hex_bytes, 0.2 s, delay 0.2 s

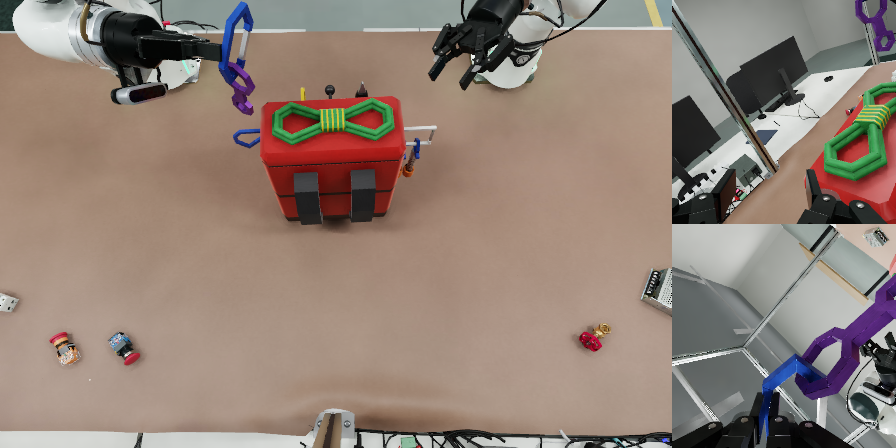R -179 453 422, 94 -15 -30, 32 66 68, 9. L 188 580 476, -57 28 -77, -65 42 64, 62. Camera 1039, -2 94 33, 100 2 0

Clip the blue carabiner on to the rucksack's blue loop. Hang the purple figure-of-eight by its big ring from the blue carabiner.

9B47E16C271788F8FEFF97C480B7607DB7EE8694E1
